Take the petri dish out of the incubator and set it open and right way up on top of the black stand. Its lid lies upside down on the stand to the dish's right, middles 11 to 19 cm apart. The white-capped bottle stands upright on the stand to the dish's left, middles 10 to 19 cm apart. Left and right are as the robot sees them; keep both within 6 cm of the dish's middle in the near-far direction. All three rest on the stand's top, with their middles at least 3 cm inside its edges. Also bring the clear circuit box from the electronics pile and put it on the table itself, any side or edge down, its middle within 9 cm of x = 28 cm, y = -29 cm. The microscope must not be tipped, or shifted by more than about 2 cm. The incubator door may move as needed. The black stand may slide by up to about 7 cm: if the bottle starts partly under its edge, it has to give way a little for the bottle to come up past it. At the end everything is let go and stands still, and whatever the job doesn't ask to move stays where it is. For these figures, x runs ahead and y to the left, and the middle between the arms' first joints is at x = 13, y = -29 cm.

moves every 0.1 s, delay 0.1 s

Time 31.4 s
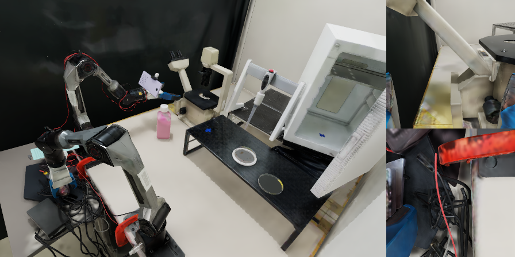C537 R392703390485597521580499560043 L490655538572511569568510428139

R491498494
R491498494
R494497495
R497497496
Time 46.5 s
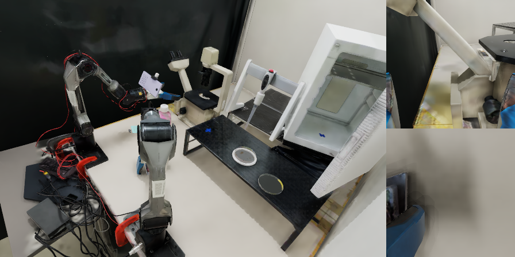C537 R472695420497599514595498530061 L490655538572511569568510427139

hold
R501487501502501500500
R502474503503501501500
R504459512509503502500
R507448519513505503500
R508451523516506503500
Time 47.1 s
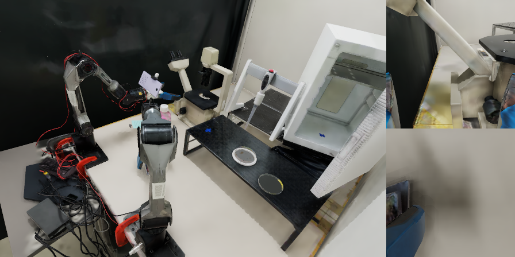C537 R472688424496598520596498529061 L490655538572511569568510427139

R509458524516506503500
R509464525516506503500
R508466530518506503500
R508465534520507503500
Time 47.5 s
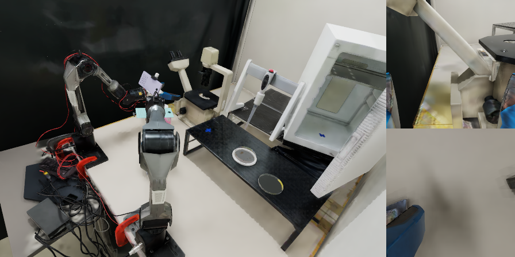C537 R474676431495593536597497523061 L490655538572511569568510427139

R508464535520507503500
R509466535520506503500
R510468534520506503500
R511468534520505502500
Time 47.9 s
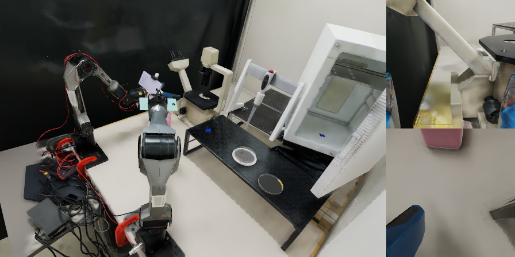C537 R476666443494583555599497516061 L490655538572511569568510427139

R511469533520505503500
R511468533520505503500
R511468534521505503500
R509467534521505503500
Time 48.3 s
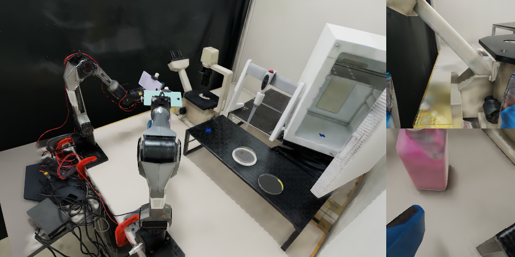C537 R479658454495570571599497510061 L490655538572511569568510427139

R508467534521505503500
R508466534521505504500
R510466534521505503500
R508477523515503502500
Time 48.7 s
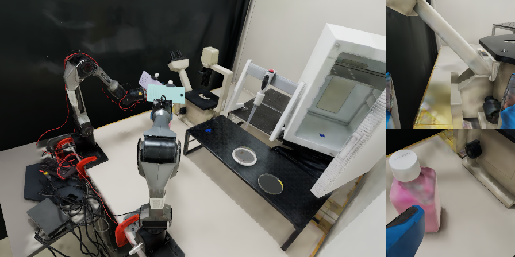C537 R481648466496553585600499505061 L490655538572511569568510427139

R504489512508502501500
R502498504
hold
hold
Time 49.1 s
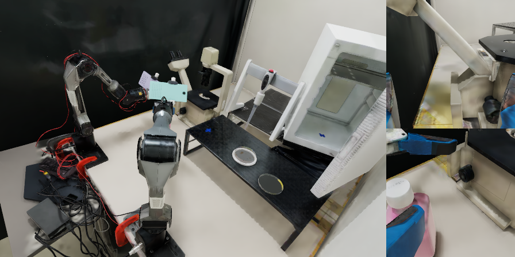C537 R483644470498545589600501502061 L490655538572511569568510427139

hold
hold
hold
hold
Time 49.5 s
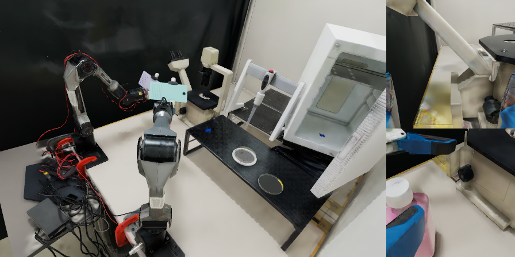C537 R483645470498545590600500502061 L490655538572511569568510427139

hold
hold
R498504509
R498509519
R497513529
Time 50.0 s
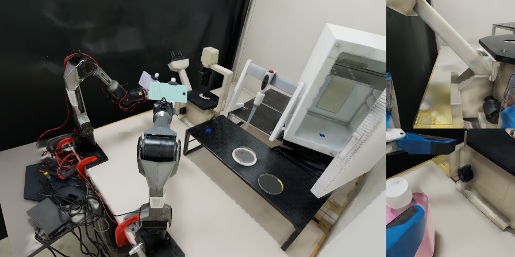C537 R483646472498545589600500502061 L490655538572511569568510427139

R497512534
R498508531
R498505527
R498501520
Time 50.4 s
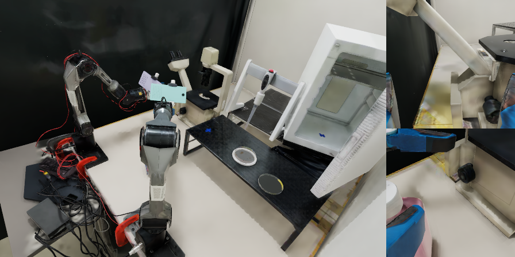C537 R483652481498546589600500502061 L490655538572511569568510427139

R499498515
R499497510
R499496508
R499495507
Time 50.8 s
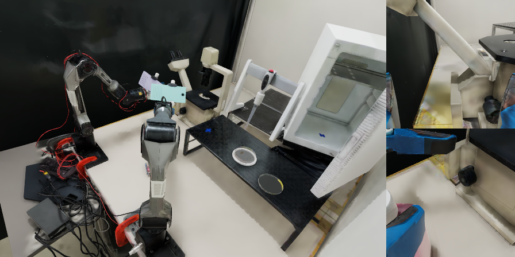C537 R482654485498546589600500502061 L490655538572511569568510427139

R499495506
R499494505502499500460
R499494504502499500460
R499494504502499500460
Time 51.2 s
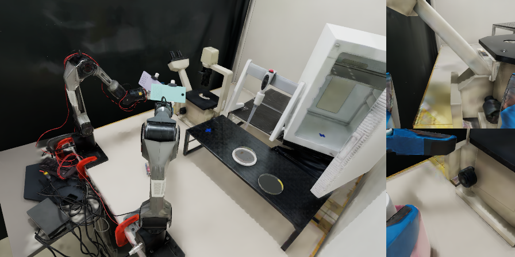C537 R482655485498545589600500502042 L490655538572511569568510427139

R500495503501500500463
R501494503501501501463
R501495503501501501463
R501488502
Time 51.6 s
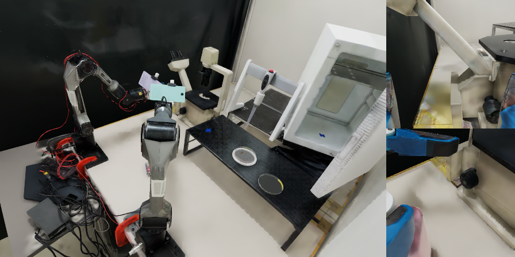C537 R482655486498545589600499503037 L490655538572511569568510427139

R501482501
R501472498
R502463495
R502453492503500500490
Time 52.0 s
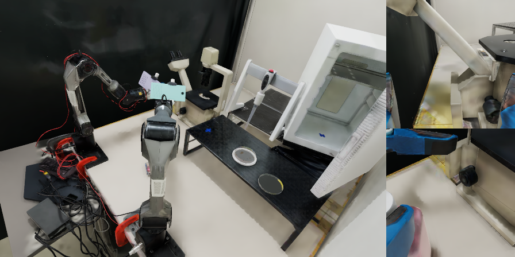C537 R482654485498548587600500502037 L490655538572511569568510427139

R503443490505500500490
R503445494507500500490
R502447501510500500490
R501451506512500500490
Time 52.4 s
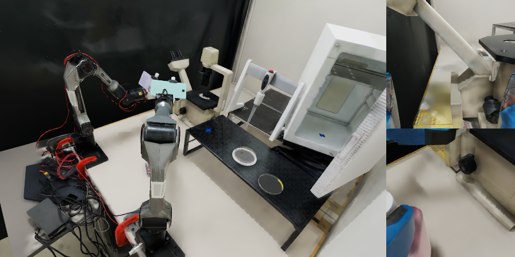C537 R483652481498555584600500502037 L490655538572511569568510427139

R501454507512500500490
R501455506512500500490
R500455506512500500490
R500460506511500500490
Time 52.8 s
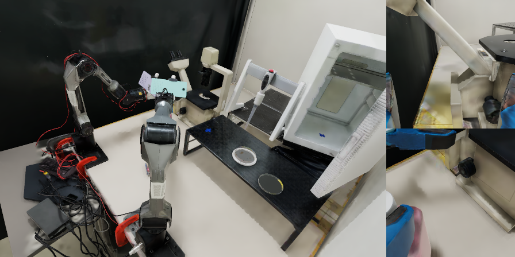C537 R483649481498553585600500502037 L490655538572511569568510427139

R500470507508500500490
R500483505505500499490
R500496502
R500503499
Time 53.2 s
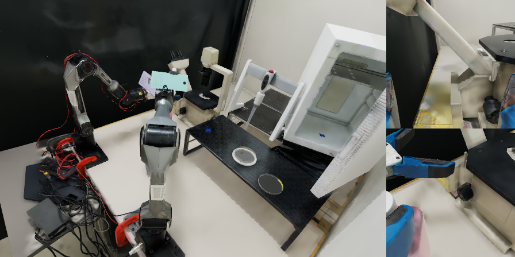C537 R483639483499545589600500501037 L490655538572511569568510427139

R499505499
R499505499
R499505499
R504494495
R509483491499502500490
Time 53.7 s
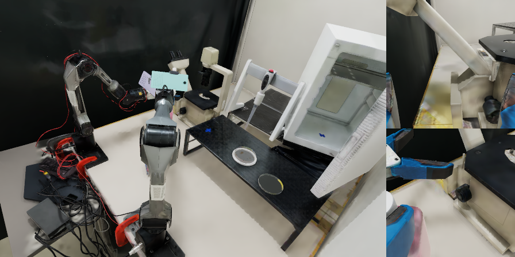C537 R483639483499545589600500501037 L490655538572511569568510427139

R515463484499503500490
R522444479501505501490
R526437478502506501490
R526438478502506501490
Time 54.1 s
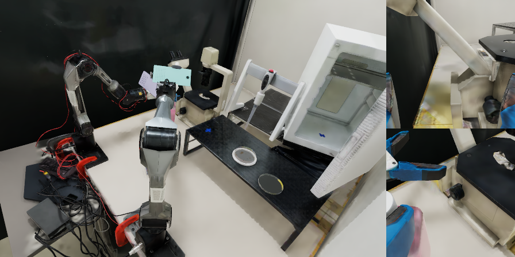C537 R488629479502546589600499498037 L490655538572511569568510427139

R525452479501506501490
R526466478499506501490
R529479477498507501490
R532485477498508501490
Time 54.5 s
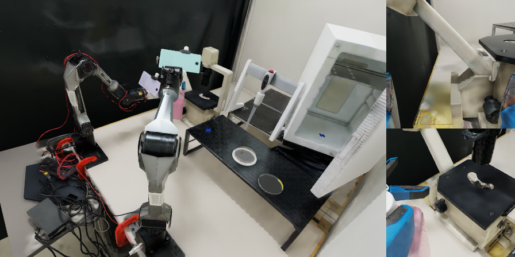C537 R496612473509543590600499491037 L490655538572511569568510427139

R534489477498509501490
R536491477499509501490
R538494477500510501490
R540497478500511500490
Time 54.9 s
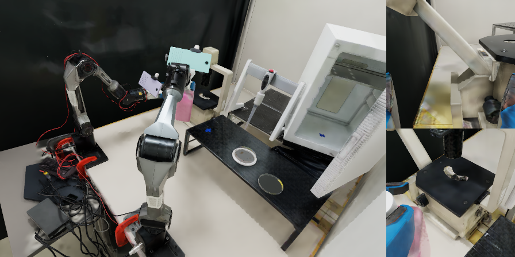C537 R507608466517545588598499481037 L490655538572511569568510427139

R539501478499511501490
R539505478498510501490
R540506477498510501490
R540506477498510501490
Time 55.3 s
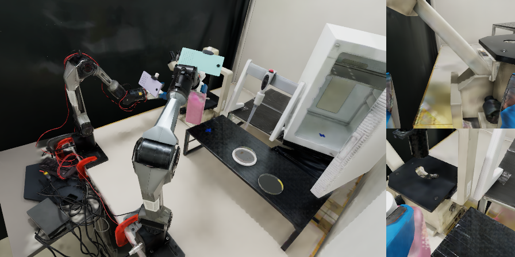C537 R520606459527544586595500469037 L490655538572511569568510427139

R538505478498510501490
R536505479498510501490
R535506478498510501490
R536507478499510501490
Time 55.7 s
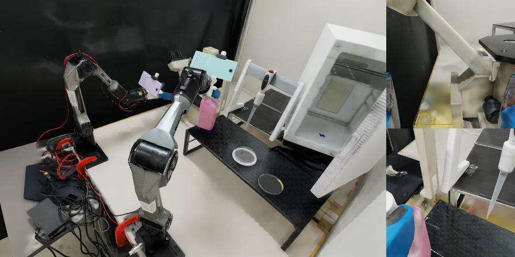C537 R533607452538544581591500458037 L490655538572511569568510427139

R534512480499509501490
R529515483499507501490
R523514489499505501490
R516512494500504501490
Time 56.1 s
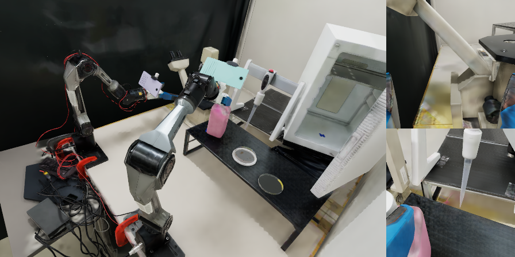C537 R545610445546546576586499449037 L490655538572511569568510427139

R511511497
R509509499
R507508499502502500490
R506507499
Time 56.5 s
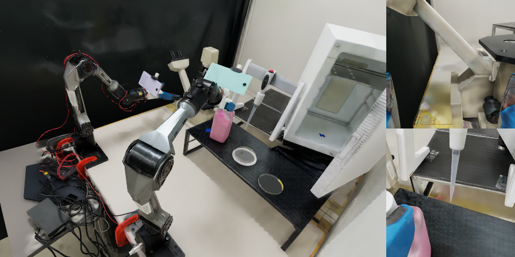C537 R548614443548547574584499446037 L490655538572511569568510427139

R504507500
R505507500
R505508500
R504510499
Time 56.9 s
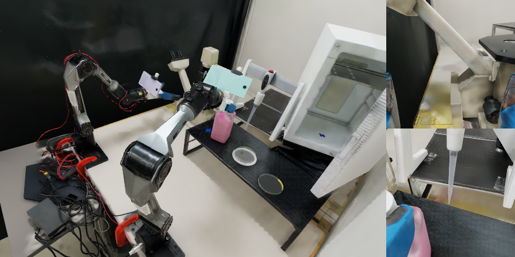C537 R549615442549544575584499445037 L490655538572511569568510427139

R503510499498501501490
R502511500
R502511500
R502511500
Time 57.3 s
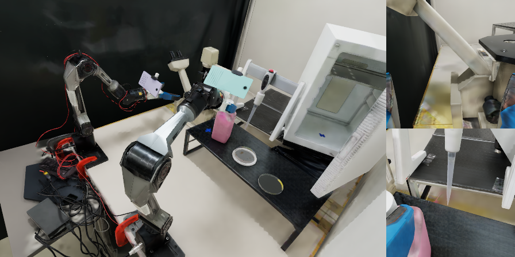C537 R550614442550543575583500445037 L490655538572511569568510427139

R502511500
R502511500
R502511500
R501510500
R501510500
R501509500
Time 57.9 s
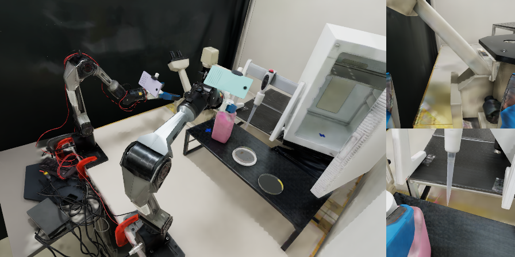C537 R550614442550543575583500445037 L490655538572511569568510427139

R501509499
R501508499
R501508499
R501508499
R500507499
R500507499
R500507499
R500506499
R500506499
R500506499
R500505499
R500505499
R500505499
R500505499
R500505499
R500504500
R500504499
R500502499499500501537
R500500499499500501537
R496494494499500501531
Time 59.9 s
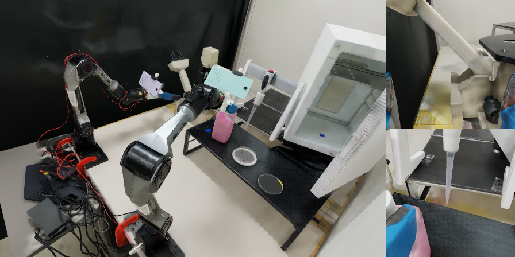C537 R551616442550544574583500444052 L490655538572511569568510427139

R489482489501499500511
R483468483503499499500
R479457477504499498500
R476451473505499498500
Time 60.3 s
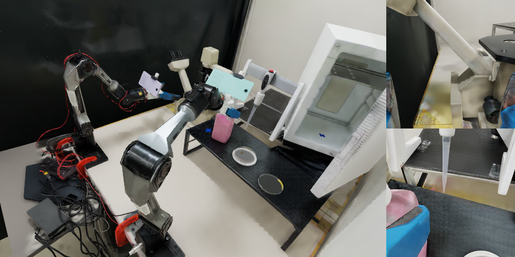C537 R550617438550549572582499443073 L490655538572511569568510427139

R475451472505498498500
R481462481504498498500
R486473490504498498500
R490480496504499498500
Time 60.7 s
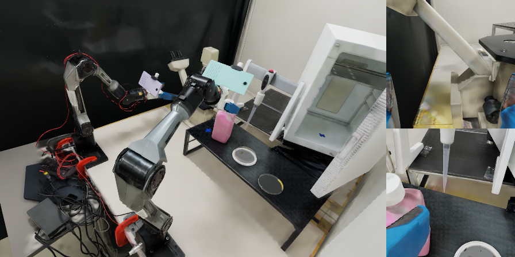C537 R545608431550548572582499443073 L490655538572511569568510427139

R491482498504498498500
R491482499505498498500
R491481499505498498500
R492484500504499499500
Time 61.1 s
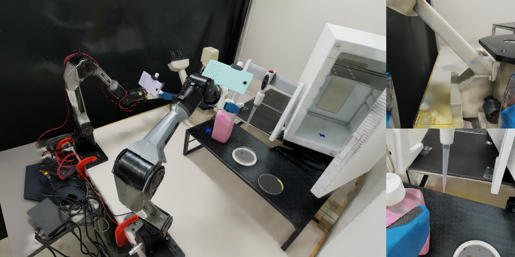C537 R545607430551547572582499443073 L490655538572511569568510427139

R495488501503499499500
R497494501
R499498500
hold
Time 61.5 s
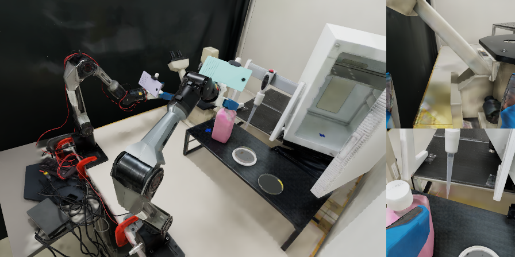C537 R543603431550545574583499444073 L490655538572511569568510427139

hold
hold
hold
hold
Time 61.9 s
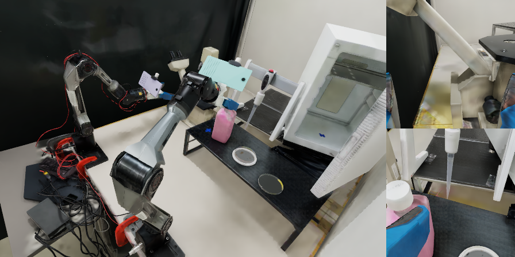C537 R543603430550545574583499444073 L490655538572511569568510427139

hold
hold
hold
hold
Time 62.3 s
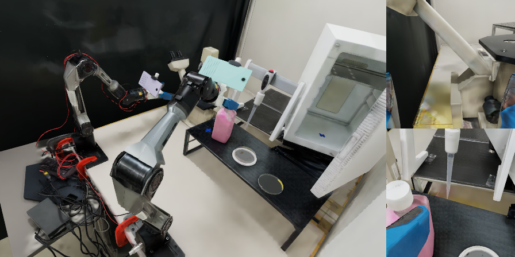C537 R543603430550545574583499444073 L490655538572511569568510427139

hold
hold
hold
hold
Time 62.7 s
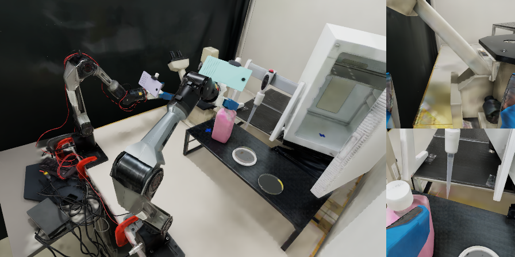C537 R543603430550545574583499444073 L490655538572511569568510427139

done
